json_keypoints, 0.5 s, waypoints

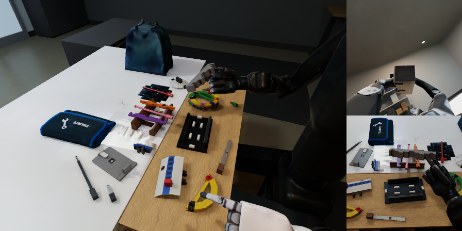R 429 -43 242, 44 68 59, 88 -17 -45, 27, tips 9 90 177, 9 138 189, -6 89 119, -24 94 123, -44 99 121. L 303 363 147, 79 -36 -50, 61 39 69, 84, tips -15 78 176, -13 182 177, 3 103 116, 23 104 115, 41 111 118. Camera 312 608 570, 28 -72 -63, -93 -36 0
{"right": {"points": [376.5, -124.5, 170.5, 408.2, -39.2, 252.2, 449.7, -47.4, 230.9], "thumb": [9.2, 89.9, 176.6], "index": [9.2, 138.4, 188.8], "middle": [-5.8, 89.2, 118.7], "ring": [-24.1, 94.1, 123.3], "little": [-43.8, 98.6, 121.4]}, "left": {"points": [208.2, 406.9, 206.9, 334.5, 383.7, 182.6, 270.6, 343.1, 111.4], "thumb": [-14.7, 78.4, 176.4], "index": [-13.4, 182.1, 176.8], "middle": [3.4, 103.4, 116.2], "ring": [22.6, 103.8, 115.3], "little": [40.6, 111.5, 117.8]}}

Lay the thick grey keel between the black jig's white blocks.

{"right": {"points": [367.8, -123.1, 155.7, 414.5, -45.5, 235.1, 431.6, -48.2, 225.1], "index": [9.2, 137.9, 188.7]}, "left": {"points": [208.1, 406.9, 206.9, 333.8, 383.3, 181.9, 271.4, 343.5, 112.2], "thumb": [-14.7, 77.6, 176.3], "index": [-13.4, 182.4, 176.7]}}
